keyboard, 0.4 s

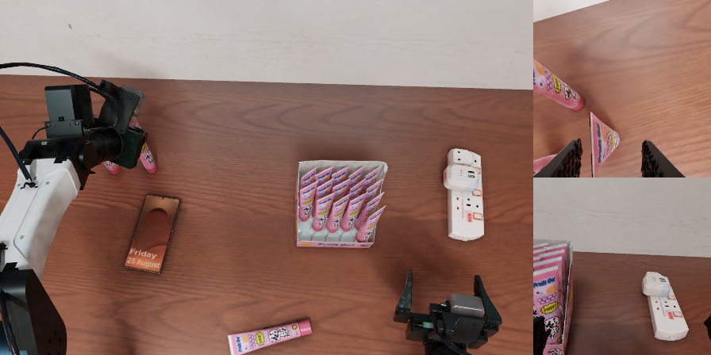R 270 682 157, 16 6 98, 98 -15 -15, 96. L -252 711 441, 23 75 62, 93 3 -38, 33. Camera 878, 0 90 44, 100 0 0

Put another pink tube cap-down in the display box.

L> a1
